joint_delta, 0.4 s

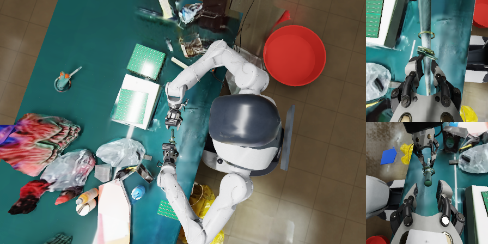R joints -43 -49 29 -101 -27 -38 37, 334 31 223, -8 87 -49, 99 0 -16, 50. L joints 25 -26 4 -104 47 -33 -4, 327 135 162, 6 -74 -67, -100 -8 0, 17. Camera 263 71 1505, 2 -7 -100, -99 -17 0

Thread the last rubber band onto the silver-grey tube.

R518600532459574457514501 L496491501497487506461483
